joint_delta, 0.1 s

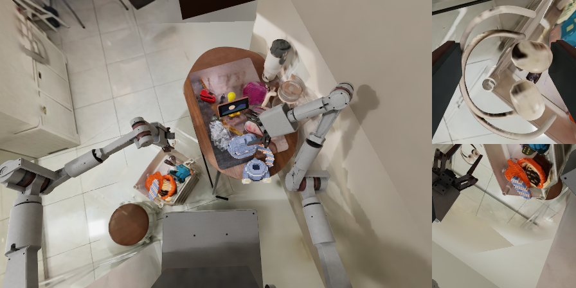R joints 160 -92 -81 -76 49 136 84, 510 -137 265, 0 64 -77, -72 -53 -44, 78. L joints -161 -69 -12 87 107 84 25, 565 167 5, 6 -15 -99, -100 -5 -6, 51. Camera 284 -37 958, 27 -1 -96, -3 -100 0

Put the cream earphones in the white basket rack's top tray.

R500500500500500500500501 L501525520524481496565459
